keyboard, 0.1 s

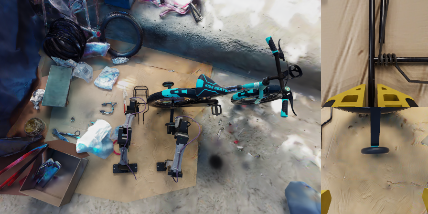R 214 1394 300, -4 89 45, 100 1 5, 93. L -131 1685 551, -2 84 54, 100 0 3, 7. Camera 1699, 6 95 31, 100 -7 0

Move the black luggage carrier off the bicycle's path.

L> s1 x7
